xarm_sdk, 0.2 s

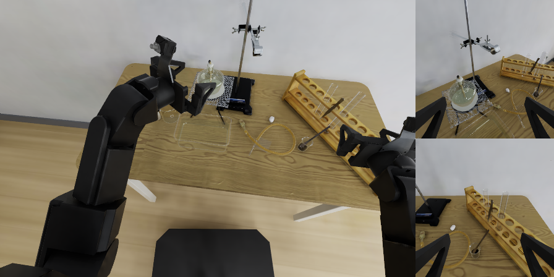R 462 -351 252, 95 -15 -28, -15 -99 2, 89. L 563 56 330, 72 -66 -22, -68 -73 0, 99. Base. Camera 217 27 631, 51 0 -86, 1 -100 0
right.set_servo_cartesian([461.6, -351.2, 251.8, 176.0, -73.5, -4.6])
right.set_gripper_position(756)
left.set_servo_cartesian([562.9, 56.4, 330.3, -179.3, -77.5, -43.4])
left.set_gripper_position(845)
base.move(0.0, 0.0, 0.0)

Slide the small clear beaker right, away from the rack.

right.set_servo_cartesian([464.3, -348.1, 232.3, 176.1, -72.2, -8.6])
right.set_gripper_position(698)
left.set_servo_cartesian([562.9, 56.7, 330.0, -179.3, -77.5, -43.4])
